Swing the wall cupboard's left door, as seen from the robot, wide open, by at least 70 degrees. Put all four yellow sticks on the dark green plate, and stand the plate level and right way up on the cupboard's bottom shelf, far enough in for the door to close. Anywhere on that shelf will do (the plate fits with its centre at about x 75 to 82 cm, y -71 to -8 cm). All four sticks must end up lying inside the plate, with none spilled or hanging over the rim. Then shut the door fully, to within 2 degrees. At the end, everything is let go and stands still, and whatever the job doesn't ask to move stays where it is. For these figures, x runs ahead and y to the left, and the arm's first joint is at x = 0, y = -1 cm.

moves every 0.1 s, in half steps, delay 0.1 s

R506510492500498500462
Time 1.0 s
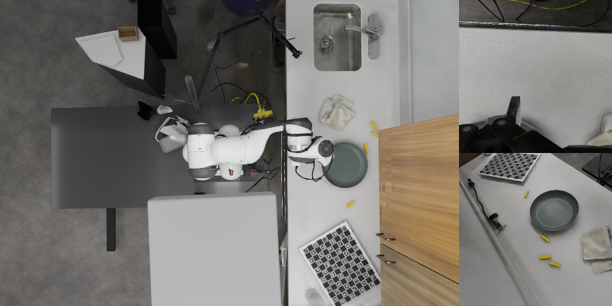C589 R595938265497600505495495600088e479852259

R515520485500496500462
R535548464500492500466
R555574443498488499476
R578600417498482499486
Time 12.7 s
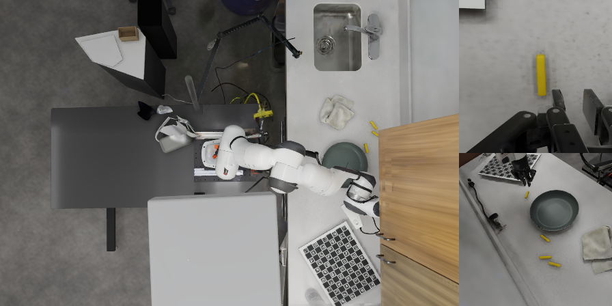C589 R666981194500600498445502583028e564873243

R533596484504492500517
R533574493504494497508
R531552496505494496500
R530534500505496496500
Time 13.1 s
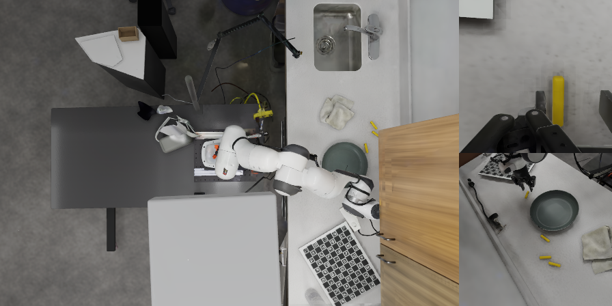C589 R667994190497600497443501582050e569880240

R527524501506496497500
R526518502506496497500
R523516503506496497500
R521516507506496497500
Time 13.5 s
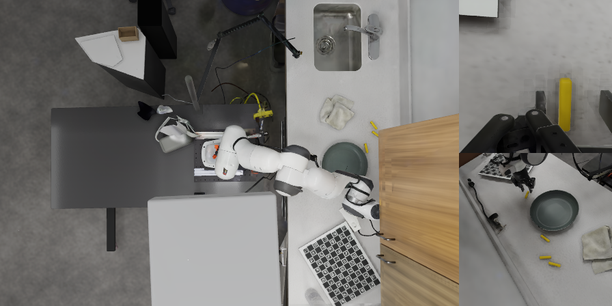C589 R668995190498600497443501582050e570882239

R521516507506496497500
R520516508506496497500
R520516508506496497500
R518514505504498497500
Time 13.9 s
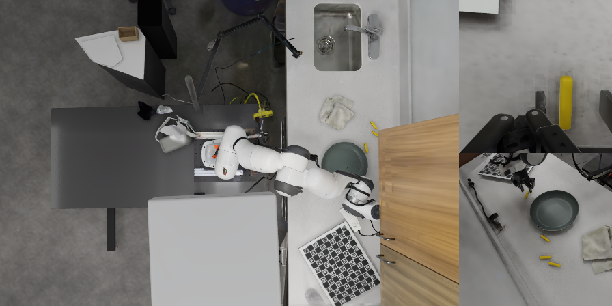C589 R669996190498600498442501581050e570882239

R512512502
R507506499
hold
hold
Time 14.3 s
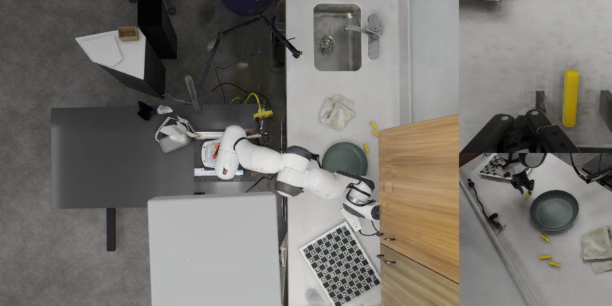C589 R671998190499600499441500581050e572884238

R498496499
R497496501
R497498501
R496498503
R496498503
R496498503
R496498503
R496498503
R496498503
R496498503
R497498501
R497498501
R497498501
R497498501
R495502502
R494506503
R494506503500500500460
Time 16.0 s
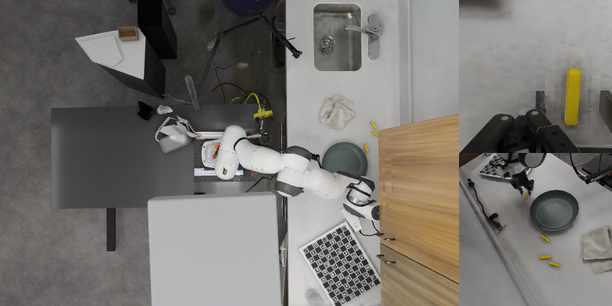C589 R671998190499600499441500581050e572884238

R496504503500500500460
R499502502500500500460
R499502502500500500464
R499502502500500500474
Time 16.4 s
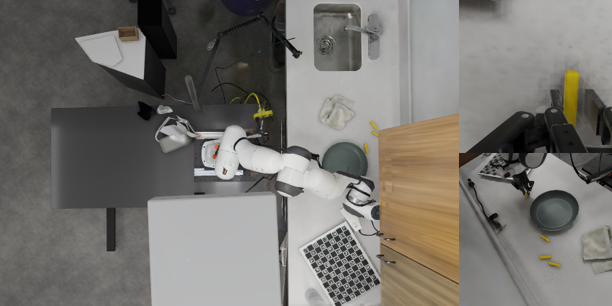C589 R670998191499600500441500581016e572884238

R499502502500500500484
R500500500500500500490
R498500499500500500490
R498500499500500500490
R498500499
R498500499
R498500499
R500500500
R500500500
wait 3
R500488500
R500476500
R499442506
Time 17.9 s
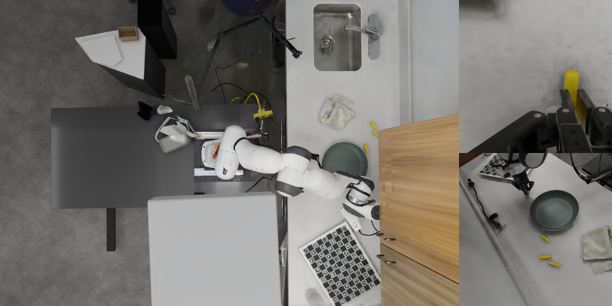C589 R670998191499600500441500581011e571884238

R497412514500502500490
R492398545501506503490
R488396575501510503490
R485422623500516504490
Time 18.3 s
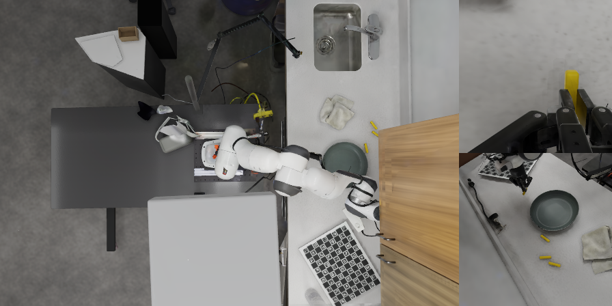C589 R672987193501600500442501582010e569880240

R483450658499520506490
R480488672499524506490
R478514671496524507490
R480546634495522504490
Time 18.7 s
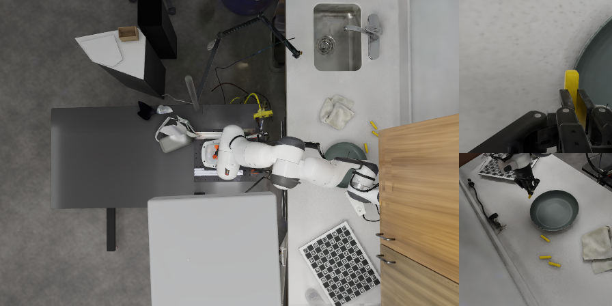C589 R672980216501600502449499586010e564872248

R483568597495518502490
R487576554495512502490
R491574525495508502490
R501558507495506502490
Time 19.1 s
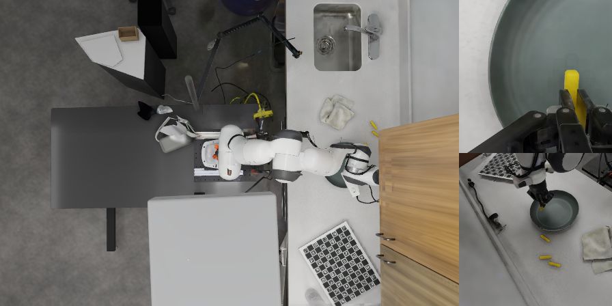C589 R668990234499600502456498590010e564871254

R508544497496506500490
R513532498496504500490
R513524498496504500490
R514520498
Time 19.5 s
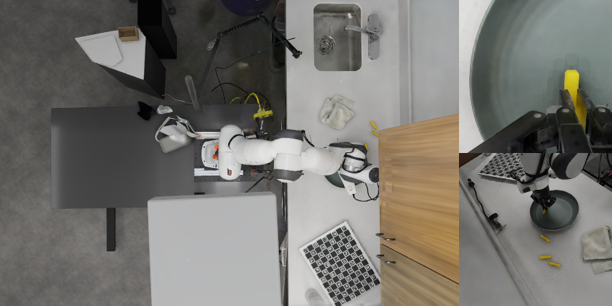C589 R667995235499600502456498590010e565872255

R514518498
R515514497
R514512496
R514510496
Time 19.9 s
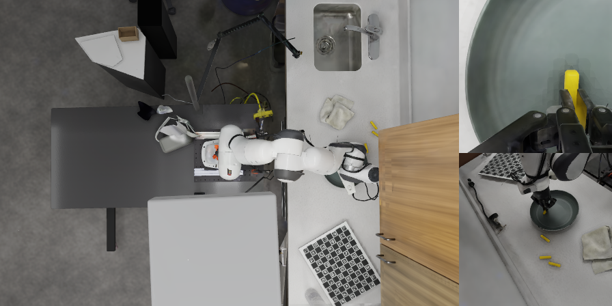C589 R668996235499600502457498590010e566872255

R514510496
R514510496
R514508496
R512506495
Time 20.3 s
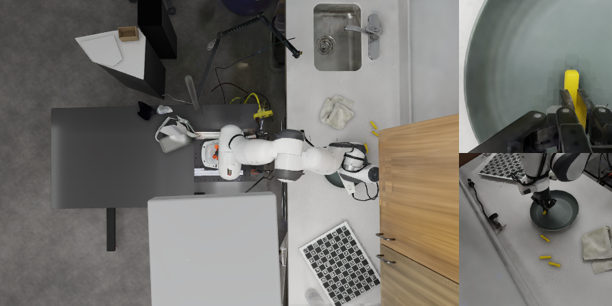C589 R668997235499600501458499591010e566873255

R512502495
R508502493
R505502496
R500502496
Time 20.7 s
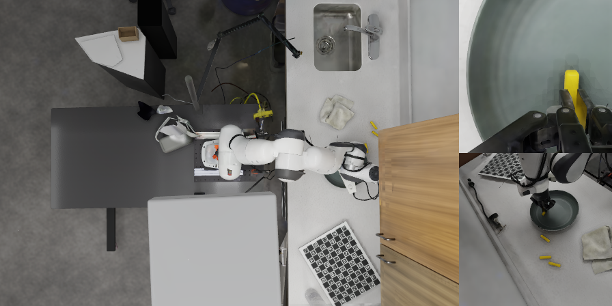C589 R670997235500600500458500591010e567874255

R496502498
R496502500
R494502499
R494502499
R494502499
R496502500
R496502500
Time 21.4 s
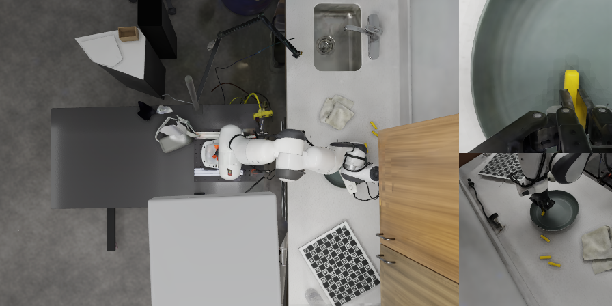C589 R670997234500600500458500591010e567874255

R497502501
hold
hold
R497500501500500500515
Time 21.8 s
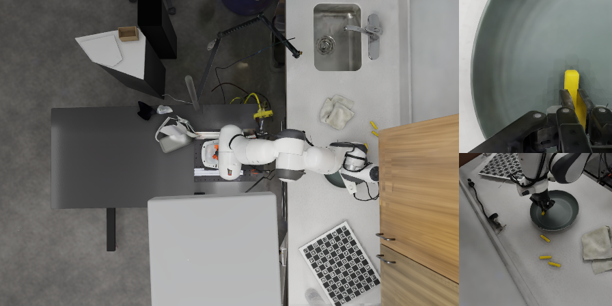C589 R670997234499600500458500591010e567874255

R497498501500500500515
R497494501500500500515
R502486501501500498505
R504464502
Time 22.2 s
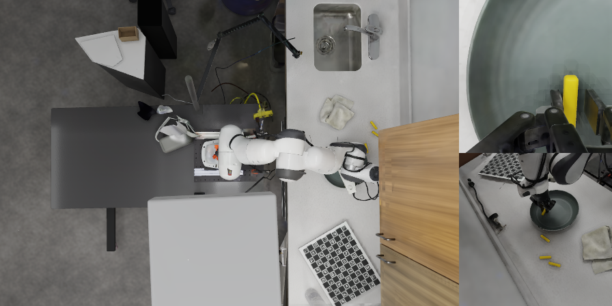C589 R669998234498600500458499591026e567874255

R505446503
R515412515499502497500
R522382527
R548382564499510497540
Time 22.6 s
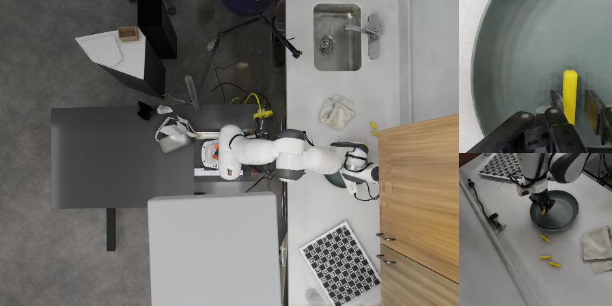C589 R670994235498600500458499591026e567874255

R568396594500516496540
R589430619500522496540
R600464632499524497540
R602504619499522497534
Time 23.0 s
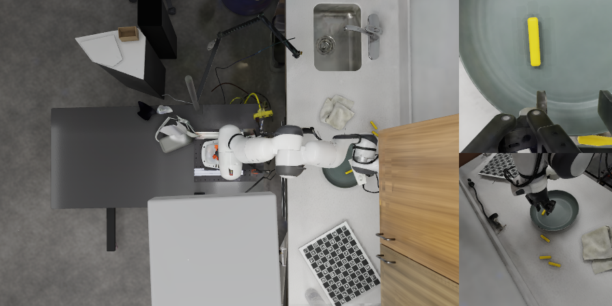C589 R678981248498600500465499594053e567874260

R601532605499520497525
R583562570501514498515
R565580543501510498506
R547576522502508496500
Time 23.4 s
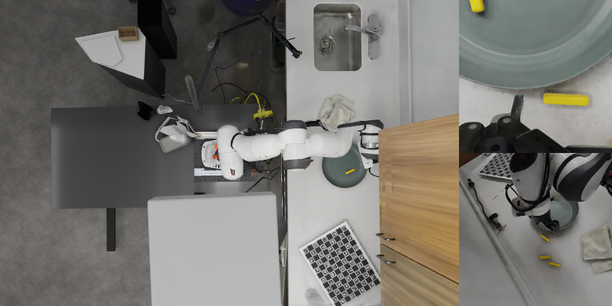C589 R688987264498600499473501596083e575884265

R536564512503506495500
R531538510504504493500
R528518510504502493500
R527500509505502491500
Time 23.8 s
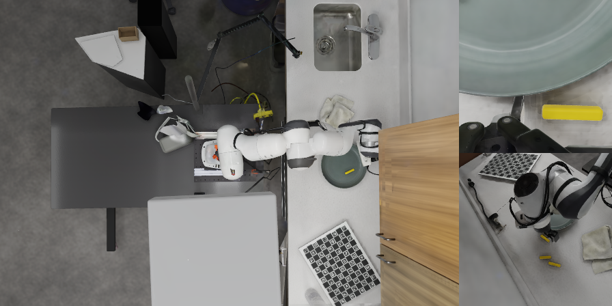C589 R690999265496600498474501597083e580892266

R526492511505502491500
R524486510505502491500
R522484509506502492500
R522484509506502492500
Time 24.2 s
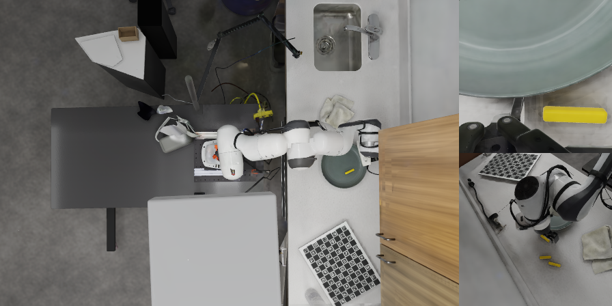C589 R691999265496600497474501597083e580894266

R519484510506502492500
R516488508505502494500
R511492506505502496500
R504494502
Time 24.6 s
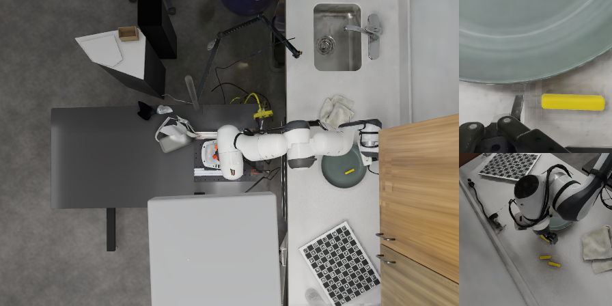C589 R693999266499600499475501597083e580894266

R499496502
R497498501
R496498503
R496498503
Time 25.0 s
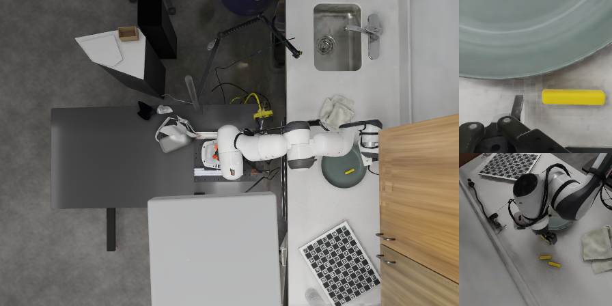C589 R694999266500600500476500597083e580894266

R496498500
R496498500
R496498500
R496498500
R496498500
R496498500
R496498500
R496498500
R496500500
R496500500
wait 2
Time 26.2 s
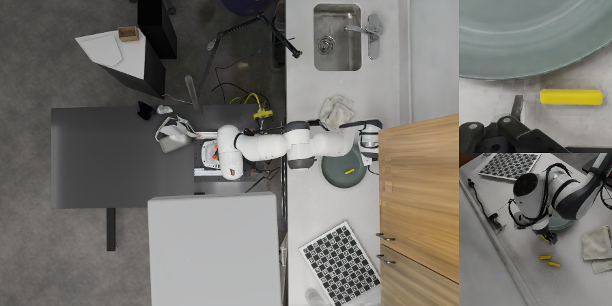C589 R694999266500600500476500597083e580894266

hold
hold
hold
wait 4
R497502496500502500460
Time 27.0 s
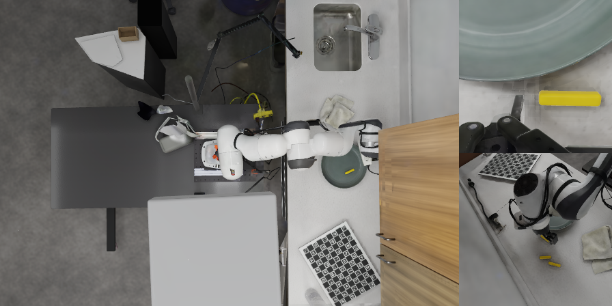C589 R693999266500600500475500597083e580893266

R494504495500504500460
R494504495500504500460
R496504495500504500460
R497502496500504500460
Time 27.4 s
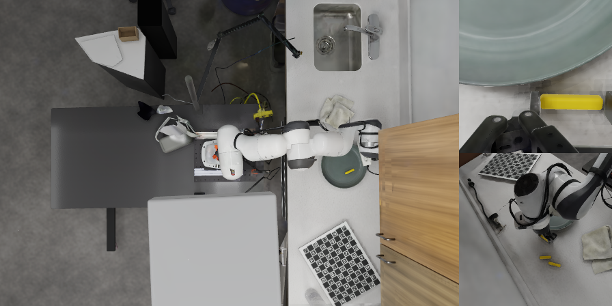C589 R693999266499600500476500597052e580893266

R499502497500504500460
R501500498500504500460
R500500500500504500460
R500482500
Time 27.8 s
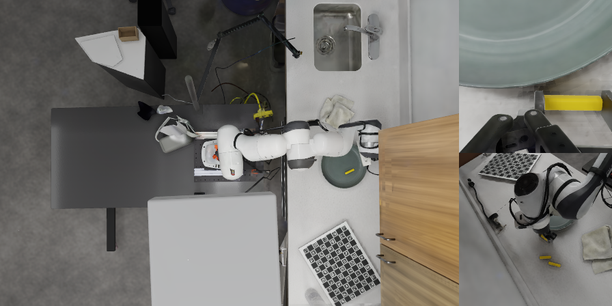C589 R693999266499600500476500597052e580893266

R500462500
R491420495500496500490
R481386492499492502490
R449386476501472503490
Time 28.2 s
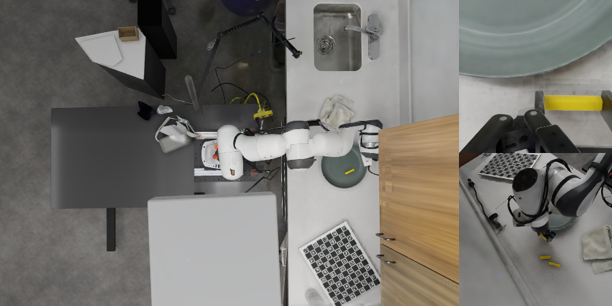C589 R694992265501600500477500597052e577889265

R422398459498454504490
R388446439497432505490
R364486424497418505490
R373536431498424504490
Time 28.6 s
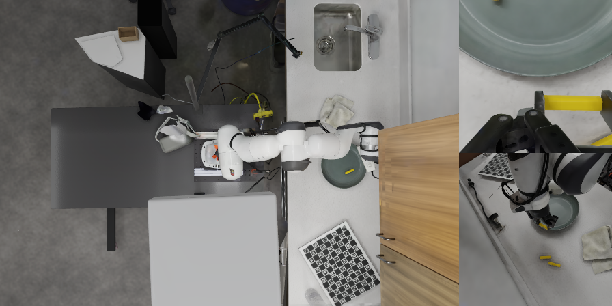C589 R685980260500600500457500590052e571879263

R391570445499436502490
R422582468500456500490
R450582483498470499490
R474562493499480497490
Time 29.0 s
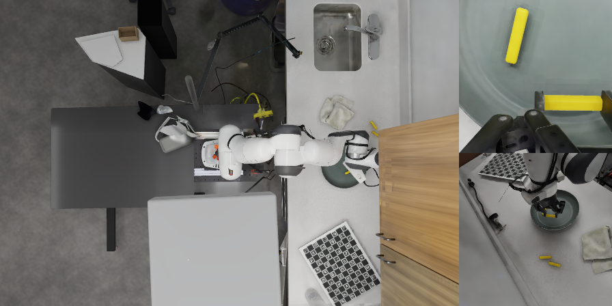C589 R670990251499600500434499575052e564871259

R491540495499486497490
R505524496499490497490
R510516494499492497490
R514514494499492497490
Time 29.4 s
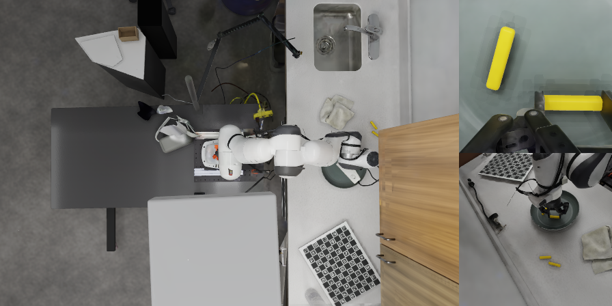C589 R666997251499600500431499573052e564871259

R514514494499492497490
R516510495498494499490
R517508493498494499490
R519506494498494499490
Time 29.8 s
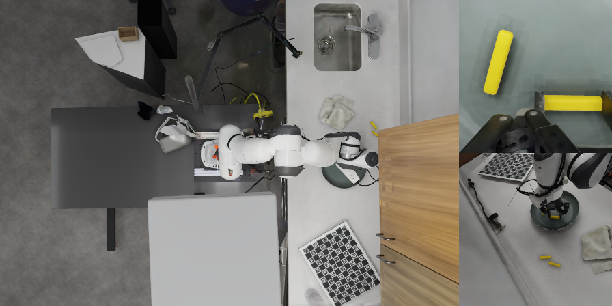C589 R665998251499600500431499572052e564871259

R519506494498494499490
R519506494498494499490
R519506494
R518506496
R515506497
